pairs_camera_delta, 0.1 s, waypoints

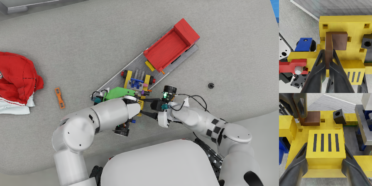R 0 39 972, -93 -17 33, 23 -96 15, 30. L -47 52 948, -9 11 99, 23 -96 12, 5. Camera 1023, 1 -9 -100

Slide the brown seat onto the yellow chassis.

R: position x=+0 y=+0 z=+0 rotation rx=-0.1 ry=-0.2 rz=+0.6 grip=-30 | L: position x=+1 y=-5 z=+0 rotation rx=+0.3 ry=+0.0 rz=+0.0 grip=-5
